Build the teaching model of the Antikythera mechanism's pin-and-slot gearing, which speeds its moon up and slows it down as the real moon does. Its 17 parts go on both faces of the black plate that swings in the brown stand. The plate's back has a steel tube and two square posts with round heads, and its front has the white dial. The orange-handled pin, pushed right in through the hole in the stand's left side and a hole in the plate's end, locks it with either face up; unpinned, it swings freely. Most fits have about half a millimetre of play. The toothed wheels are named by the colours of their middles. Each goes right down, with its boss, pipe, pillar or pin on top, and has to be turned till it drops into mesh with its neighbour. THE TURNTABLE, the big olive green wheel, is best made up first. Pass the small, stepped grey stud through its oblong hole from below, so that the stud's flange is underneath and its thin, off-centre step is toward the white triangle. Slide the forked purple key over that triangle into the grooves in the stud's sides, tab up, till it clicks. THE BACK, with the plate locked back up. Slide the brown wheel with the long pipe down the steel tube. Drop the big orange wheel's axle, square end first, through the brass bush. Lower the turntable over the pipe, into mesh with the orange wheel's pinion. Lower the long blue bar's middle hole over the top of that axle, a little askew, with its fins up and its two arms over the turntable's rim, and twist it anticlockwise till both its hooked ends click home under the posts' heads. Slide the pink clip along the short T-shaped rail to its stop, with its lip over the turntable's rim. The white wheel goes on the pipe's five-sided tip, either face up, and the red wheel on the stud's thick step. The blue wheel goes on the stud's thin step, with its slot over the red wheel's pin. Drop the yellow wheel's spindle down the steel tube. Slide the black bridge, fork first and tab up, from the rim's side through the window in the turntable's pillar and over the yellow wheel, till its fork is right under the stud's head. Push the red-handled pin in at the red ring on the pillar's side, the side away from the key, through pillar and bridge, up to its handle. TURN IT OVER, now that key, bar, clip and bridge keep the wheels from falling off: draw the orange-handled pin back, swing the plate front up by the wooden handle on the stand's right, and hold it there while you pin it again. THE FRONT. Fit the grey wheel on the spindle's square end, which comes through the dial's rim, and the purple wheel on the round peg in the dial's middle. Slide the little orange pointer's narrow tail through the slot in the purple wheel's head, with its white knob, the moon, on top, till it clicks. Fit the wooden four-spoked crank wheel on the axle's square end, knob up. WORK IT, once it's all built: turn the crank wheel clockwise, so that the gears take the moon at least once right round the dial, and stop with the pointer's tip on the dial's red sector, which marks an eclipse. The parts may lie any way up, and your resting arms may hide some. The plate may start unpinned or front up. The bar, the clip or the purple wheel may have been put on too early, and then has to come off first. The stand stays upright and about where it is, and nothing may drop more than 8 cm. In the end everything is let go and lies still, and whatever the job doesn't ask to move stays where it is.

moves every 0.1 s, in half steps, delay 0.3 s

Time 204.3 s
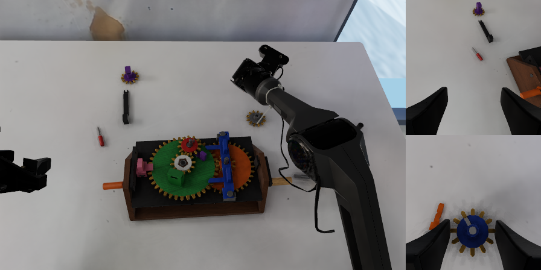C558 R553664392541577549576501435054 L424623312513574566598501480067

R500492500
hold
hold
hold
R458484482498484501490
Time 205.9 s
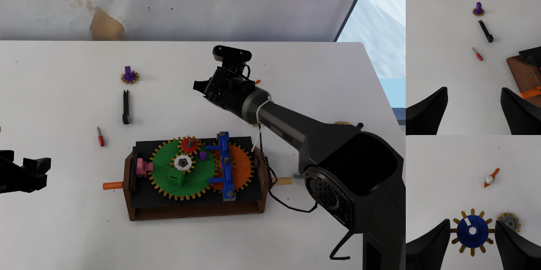C558 R519643369512578562598500481054 L424623312513574566598501480067

R430472398503450501490
R439476405504454503490
R449482411504458503490
R454486413504460503490
R465506437502470504490
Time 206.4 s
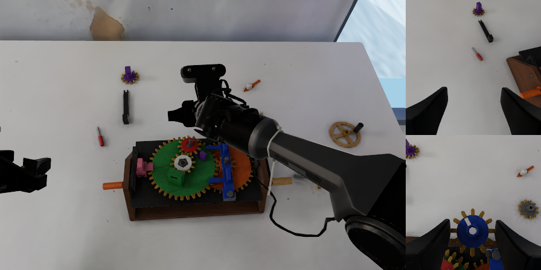C558 R504634348490577563599500516054 L424623312513574566598501480067

R476524458501480502490
R483532479499490503490
R490528487501492502490
R490518494
R492512497
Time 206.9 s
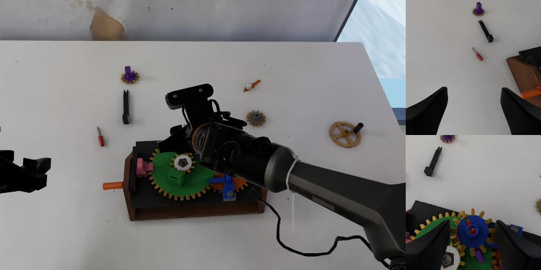C558 R498635335479577560594500533054 L424623312513574566598501480067

R490508498
R493508499
R493508499
R493508499
R493506499
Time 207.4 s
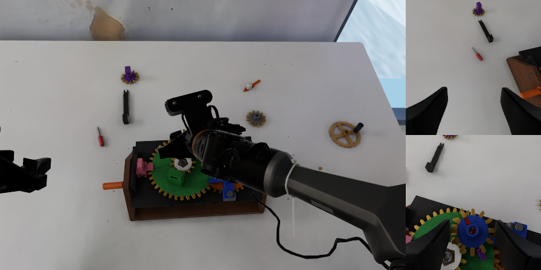C558 R498636335478576561594500534054 L424623312513574566598501480067

R496506500
R498506501
R500506500
R500506500
R502504499
